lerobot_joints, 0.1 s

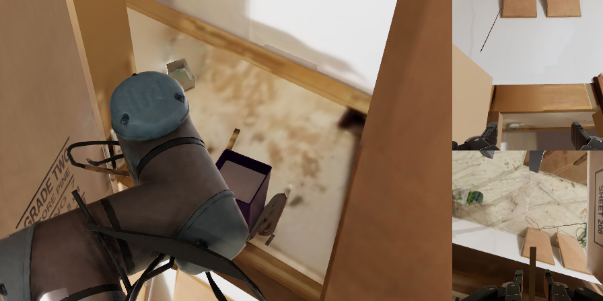R joints -30 -116 -52 -96 85 45, 479 308 37, 13 4 -99, -27 96 0, 28. L joints 154 -107 116 -135 -139 48, 254 599 101, 85 3 -52, -1 100 3, 88. Camera 149 1 764, 52 37 -77, 57 -82 0
{"right_j1.pos": -29.5, "right_j2.pos": -116.5, "right_j3.pos": -51.6, "right_j4.pos": -96.5, "right_j5.pos": 85.1, "right_j6.pos": 45.2, "right_grip.pos": 32, "left_j1.pos": 154.5, "left_j2.pos": -106.9, "left_j3.pos": 115.6, "left_j4.pos": -135.3, "left_j5.pos": -139.0, "left_j6.pos": 48.1, "left_grip.pos": 100}

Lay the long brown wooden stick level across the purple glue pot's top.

{"right_j1.pos": -29.5, "right_j2.pos": -116.2, "right_j3.pos": -53.3, "right_j4.pos": -94.8, "right_j5.pos": 84.9, "right_j6.pos": 45.4, "right_grip.pos": 32, "left_j1.pos": 154.5, "left_j2.pos": -106.9, "left_j3.pos": 115.6, "left_j4.pos": -135.3, "left_j5.pos": -139.0, "left_j6.pos": 48.1, "left_grip.pos": 100}
